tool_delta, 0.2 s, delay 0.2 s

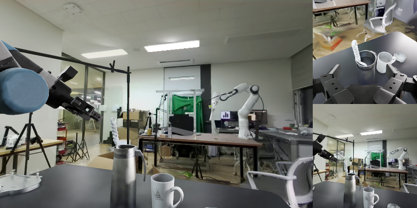R -210 11 512, 60 53 60, 70 2 -71, 85. Camera 350, 0 -8 100, 100 -1 0

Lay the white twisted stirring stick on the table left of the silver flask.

R494493506501506498500
